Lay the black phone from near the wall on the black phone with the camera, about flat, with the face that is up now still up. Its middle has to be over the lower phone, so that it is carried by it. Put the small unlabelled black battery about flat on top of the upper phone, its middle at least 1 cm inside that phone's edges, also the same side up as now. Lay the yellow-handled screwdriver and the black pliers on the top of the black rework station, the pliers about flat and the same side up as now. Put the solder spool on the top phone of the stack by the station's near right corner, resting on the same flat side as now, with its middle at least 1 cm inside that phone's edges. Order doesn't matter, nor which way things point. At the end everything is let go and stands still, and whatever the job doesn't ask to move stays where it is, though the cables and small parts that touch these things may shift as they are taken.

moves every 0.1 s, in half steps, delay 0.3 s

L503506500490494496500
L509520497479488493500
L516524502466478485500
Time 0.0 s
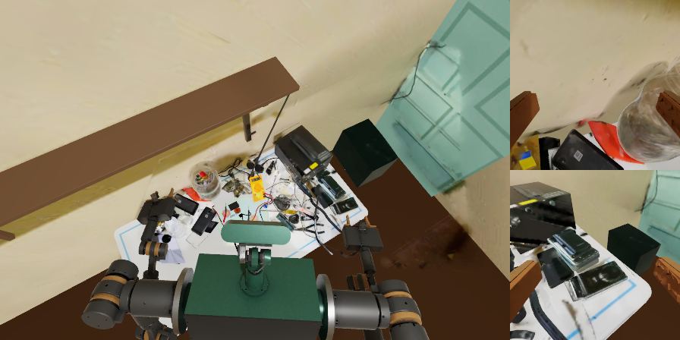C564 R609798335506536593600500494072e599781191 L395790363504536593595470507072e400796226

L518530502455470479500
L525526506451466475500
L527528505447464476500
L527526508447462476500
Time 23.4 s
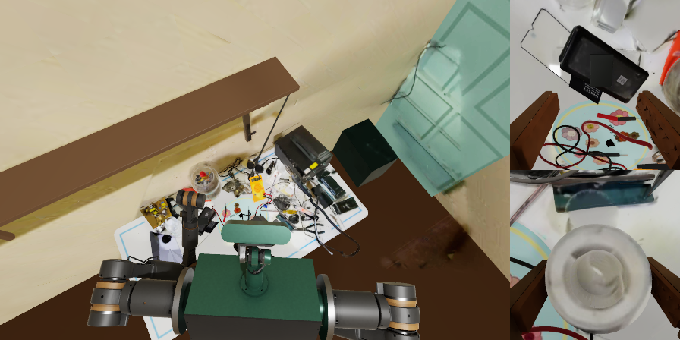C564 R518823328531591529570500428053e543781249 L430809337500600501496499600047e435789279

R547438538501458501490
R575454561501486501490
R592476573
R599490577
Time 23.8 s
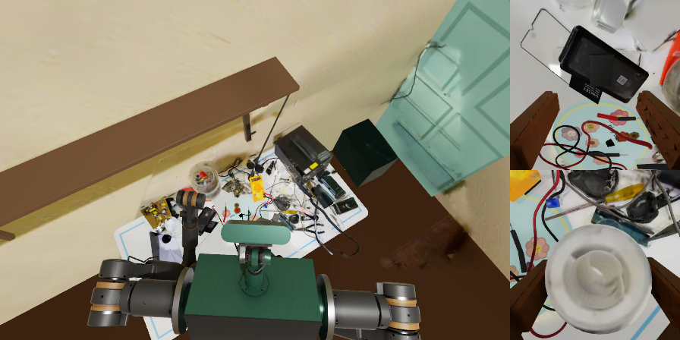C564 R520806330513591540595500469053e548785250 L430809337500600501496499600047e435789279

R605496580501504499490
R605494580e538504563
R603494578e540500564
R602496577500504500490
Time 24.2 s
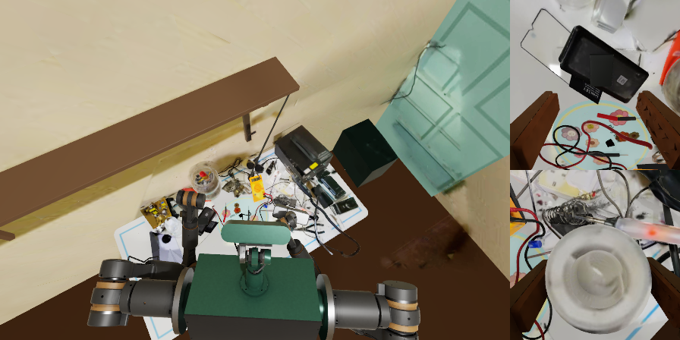C564 R539802345511591540596500473053e556787263 L430809337500600501496499600047e435789279

R603496578
R605494580
R605502580500504500490
R605510577
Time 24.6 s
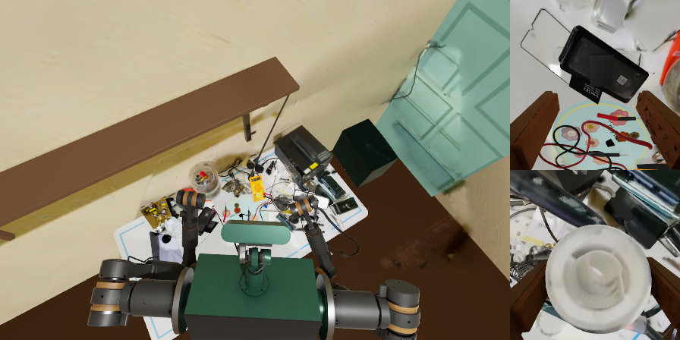C564 R561801362512591540596500471053e566788276 L430809337500600501496499600047e435789279

R595536570e583498537
R588562565e586504520
R571576545
R550578529
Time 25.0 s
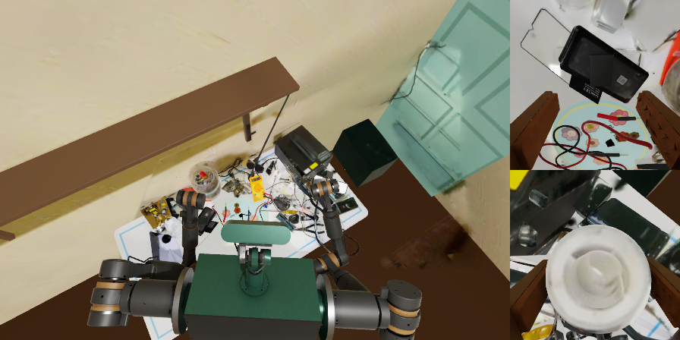C564 R582803378512591540595501470053e579786288 L430809337500600501496499600047e435789279

R522564512
R508548500e524508485
R501534499e523506489
R504526499
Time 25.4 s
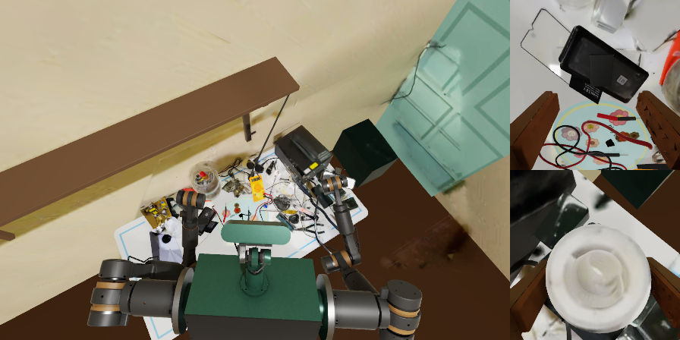C564 R594818387512591540595501470053e590787289 L430809337500600501496499600047e435789279

R500520500
R499520499
R499512499
hold
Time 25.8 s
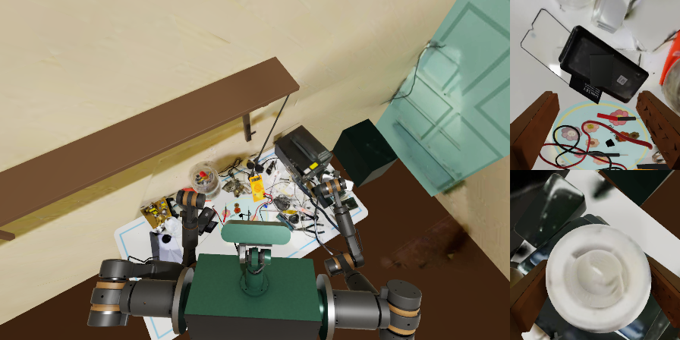C564 R594825388512591540595501470053e593789287 L430809337500600501496499600047e435789279

hold
hold
R501500501500500500515
R500500500500500500515
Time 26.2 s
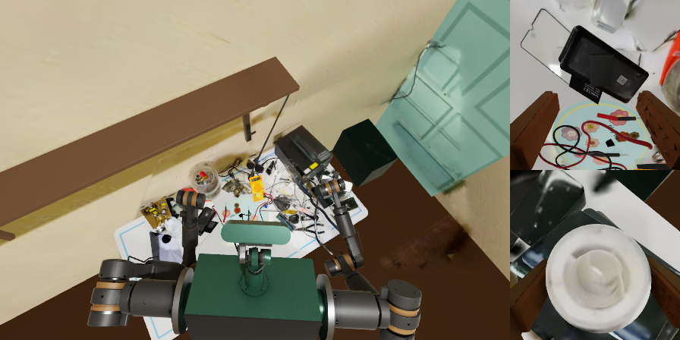C564 R594827387512591540595500470053e593789286 L430809337500600501496499600047e435789279

R500500500500500500509
hold
hold
hold
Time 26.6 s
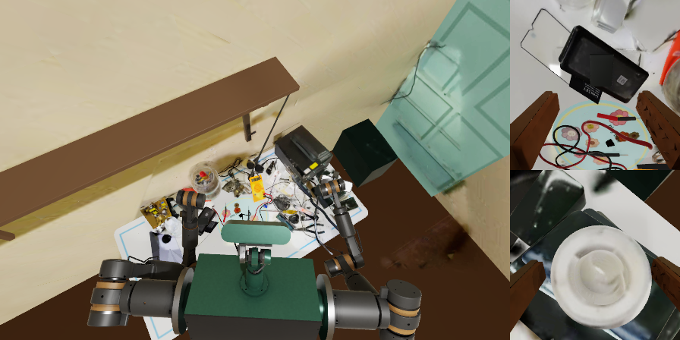C564 R594827387512591540595500470067e593789286 L430809337500600501496499600047e435789279

R497482491
R496464484
R493450481
R492444480
R485420473
R481400466e500486523
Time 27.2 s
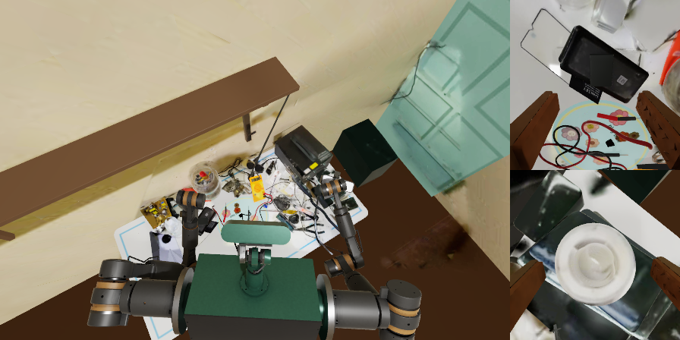C564 R594822385513591540595500469067e593789287 L430809337500600501496499600047e435789279

R450416448506520497500e465494504
R425442431509540495500
R398474420509544495500
R395490420510548493500
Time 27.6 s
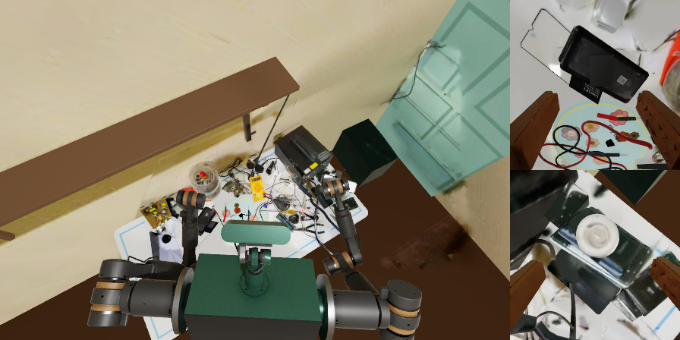C564 R591805378515590540594500466067e589788288 L430809337500600501496499600047e435789279

R394498416507550493500
R394498416507548493500
R396502414507550493500e389472443
R397508413507554493500e391464441
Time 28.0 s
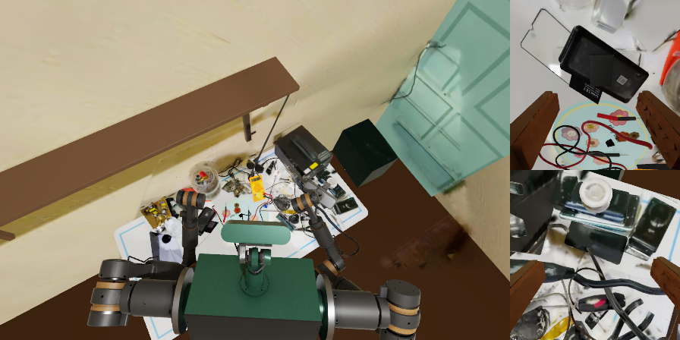C564 R572799361534586537575499434067e571787280 L430809337500600501496499600047e435789279

R417540411507554487500
R441570410506554480500
R475592430505546473500
R497600453505536470500
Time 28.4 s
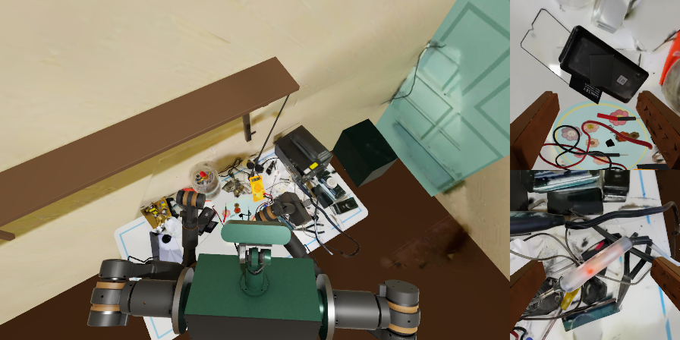C564 R551801343552582525542501409067e550782270 L430809337500600501496499600047e435789279

R510582476502522476500
R516560493499512482500
R514540500502506490500
R514532500
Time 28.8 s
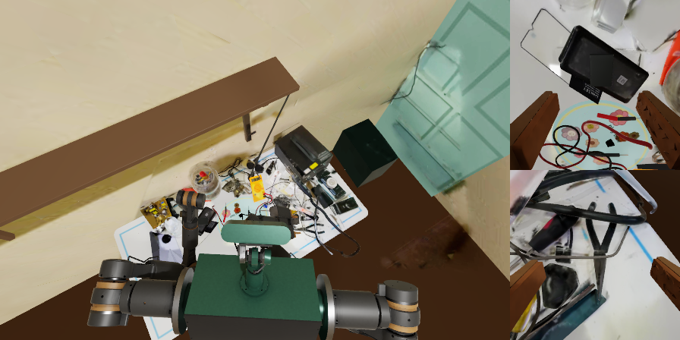C564 R548822329574567507510499400067e543779264 L430809337500600501496499600047e435789279

R508518500
R503506500
hold
hold
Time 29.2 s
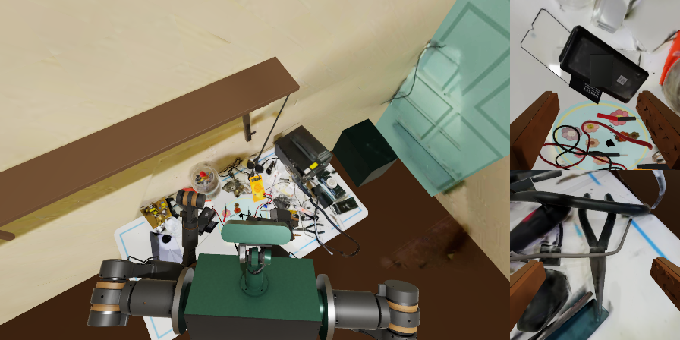C564 R549828330576564506507500400067e543779266 L430809337500600501496499600047e435789279

hold
hold
R503506500500500500465
R508514500500500500465
R506510500499500501473
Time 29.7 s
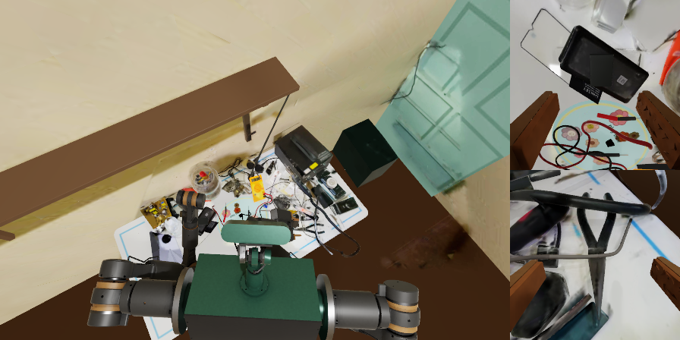C564 R550828330577564506507500400067e543779266 L430809337500600501496499600047e435789279

R506510500500502500485
R508514500500502500495
R506510500
R506510500
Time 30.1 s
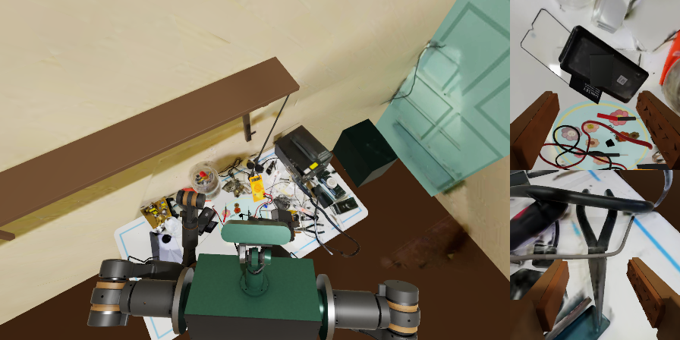C564 R551830330576564505507500400036e544779266 L430809337500600501496499600047e435789279

R507516502
R506510500
R504510499
R506514500
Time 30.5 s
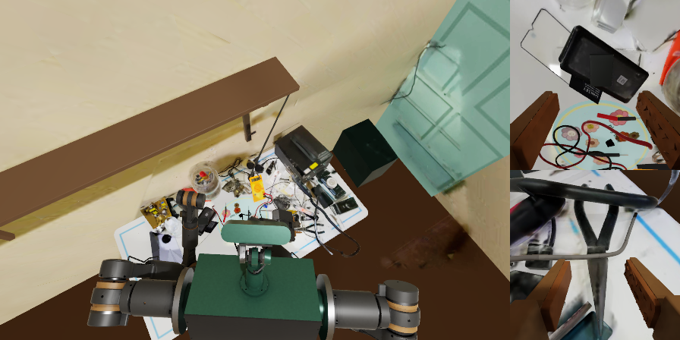C564 R552833330576565505506500400033e545780266 L430809337500600501496499600047e435789279

R508514500
R508516500
R507516502
R507516502
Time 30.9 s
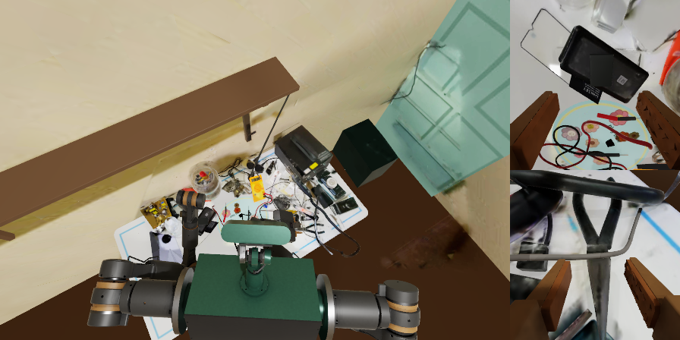C564 R553835330576564505506500400033e546781266 L430809337500600501496499600047e435789279

R504508499
hold
hold
hold
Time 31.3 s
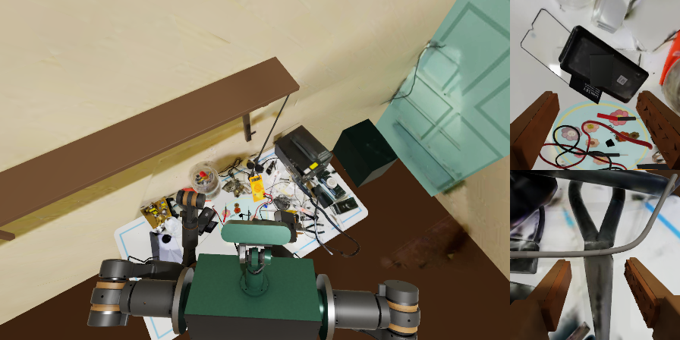C564 R554838330576564505506500400033e546781266 L430809337500600501496499600047e435789279

hold
R500500500500500500467
R500500500500500500467
R500500500500500500477
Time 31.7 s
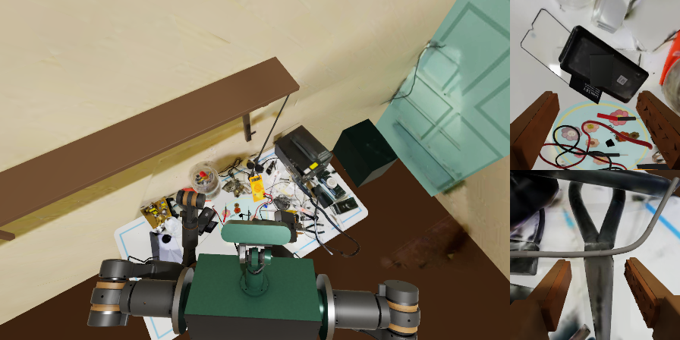C564 R554838330576564505506500400033e547781266 L430809337500600501496499600047e435789279

R500500500500500500484
R500500500500500500484
R500500500500500500484
R487494498498500507490
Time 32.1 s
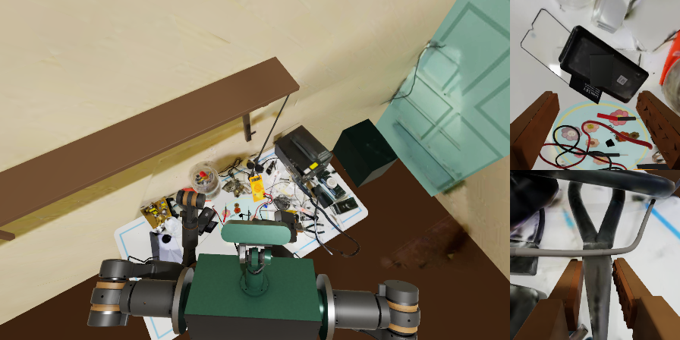C564 R555839330576564505506500400018e547781266 L430809337500600501496499600047e435789279

R476486498500500514490
R462486495500500514490
R451488492500500511490
R444484488500500511490
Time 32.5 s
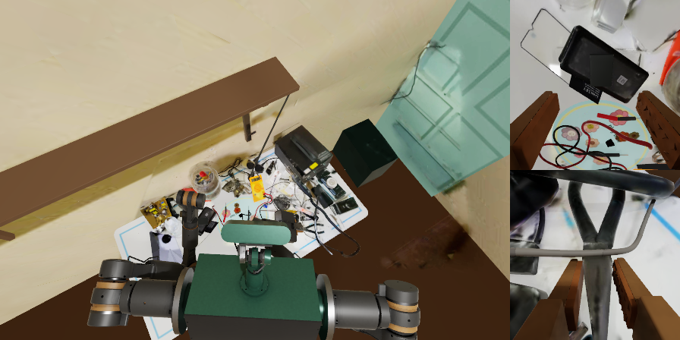C564 R554838330574567505506500400018e546781266 L430809337500600501496499600047e435789279

R441482482500500511490
R447468468498496518490
R454456458497492525490
R468444456497488525490
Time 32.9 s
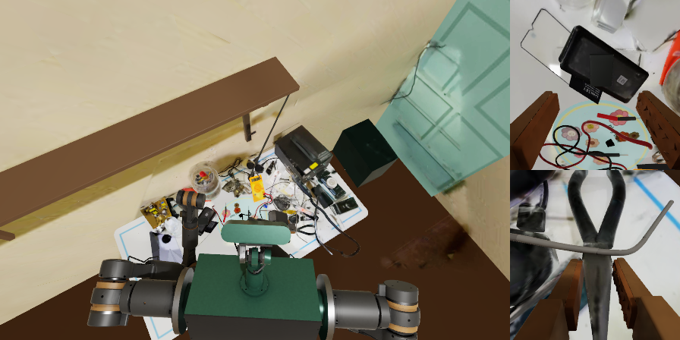C564 R543835328568573505506500400018e542779263 L430809337500600501496499600047e435789279

R478432457497484523490
R494418467498478518490
R503406477498474516490e510508479
R514394503506462492490e521514507
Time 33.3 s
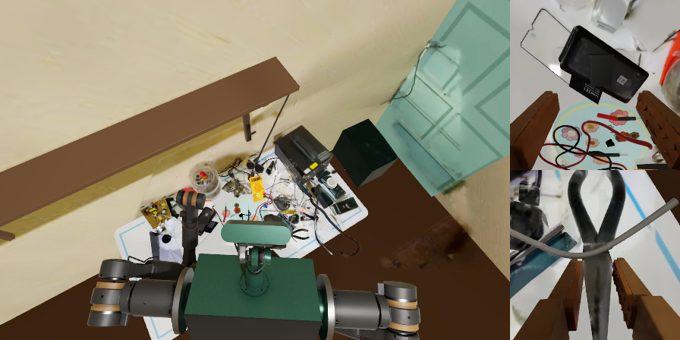C564 R535825320554584507514499401018e539778253 L430809337500600501496499600047e435789279

R525386529515450466490
R534410564519446468490
R542436596519444476490
R550466613514446486490
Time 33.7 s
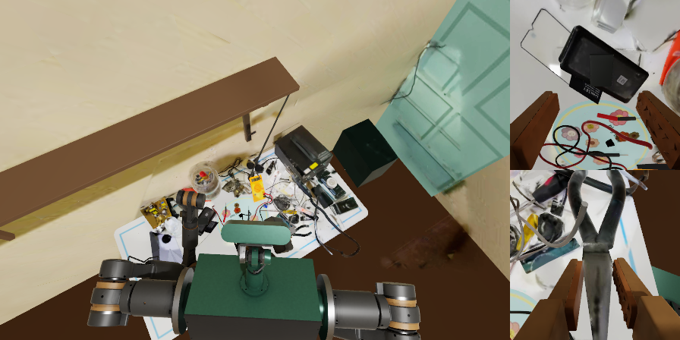C564 R536803317551584521539500408018e542780249 L430809337500600501496499600047e435789279

R550488621510450493490
R551496623511452495490
R551498623511450495490e588528534
R553498621509452495490e590522533
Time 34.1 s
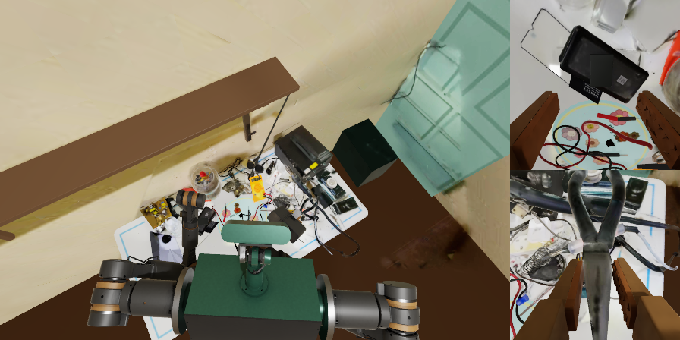C564 R544792338546572551573501432018e556787259 L430809337500600501496499600047e435789279

R553498618509452495490
R551496623510452493490
R550498624509452495490
R537500628507462496490
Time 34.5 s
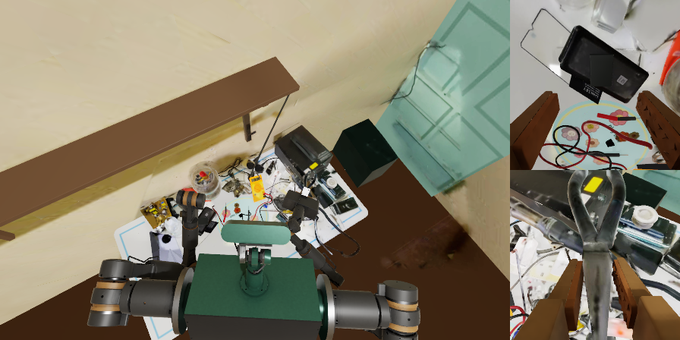C564 R553792364525567570594502465018e575792268 L430809337500600501496499600047e435789279

R527504629506472497490e547476563
R512508630504476499490e524470568
R503510630503480500490
R499518617501482499490
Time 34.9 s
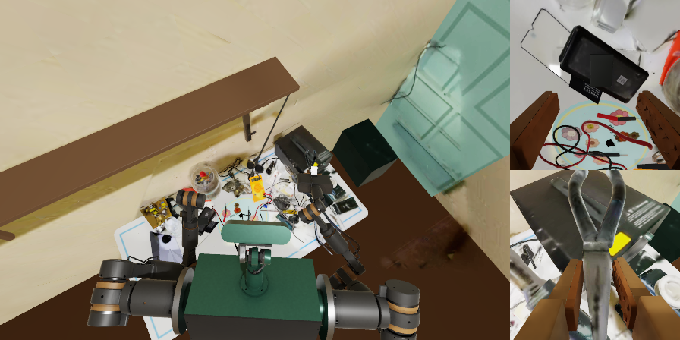C564 R561793391502562578600501497018e594791280 L430809337500600501496499600047e435789279

R499522606501484499490
R500534566500492500490
R502538531
R498534510
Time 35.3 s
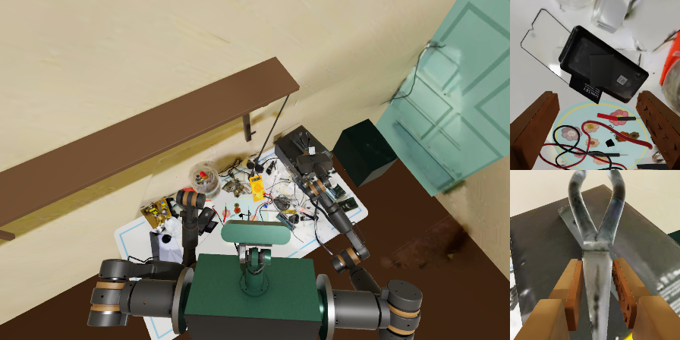C564 R560797417489561579599501514018e598784294 L430809337500600501496499600047e435789279

R500524503e511500500
R500520500e514500497
R503520500
R501512501
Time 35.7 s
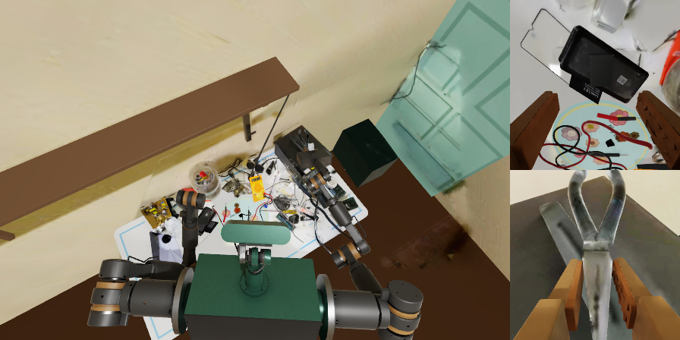C564 R560804424487561578599501515018e598781298 L430809337500600501496499600047e435789279

R500504500
hold
hold
hold
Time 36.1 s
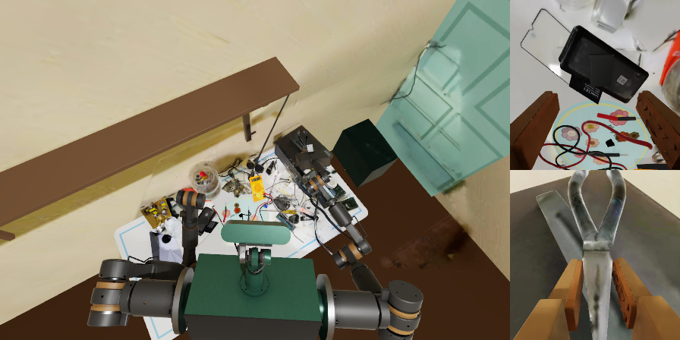C564 R561807424487561578599501515018e599781298 L430809337500600501496499600047e435789279

hold
R500500500500500500514
R500500500500500500514
R500500500500500500510
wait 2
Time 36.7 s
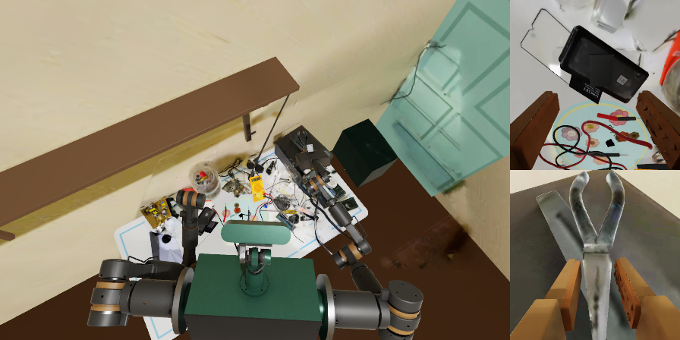C564 R560807424487561578599501515030e599781298 L430809337500600501496499600047e435789279

hold
R503482492
R503466483
R506452469501506501500
R508448456500514503500
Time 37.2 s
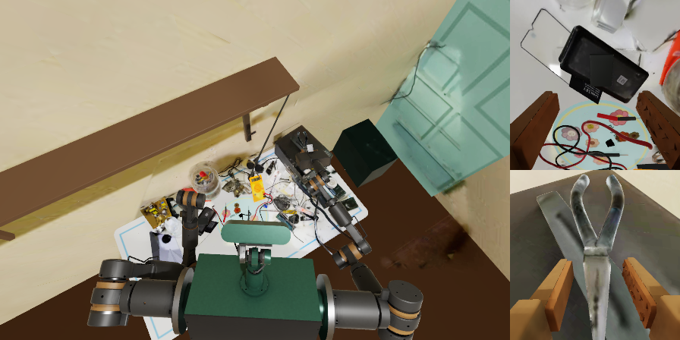C564 R560806424487561579599501516031e599781297 L430809337500600501496499600047e435789279

R494452433496530507500
R480456416493542510500
R448476408488550517500
R430494409484558521500e353494472
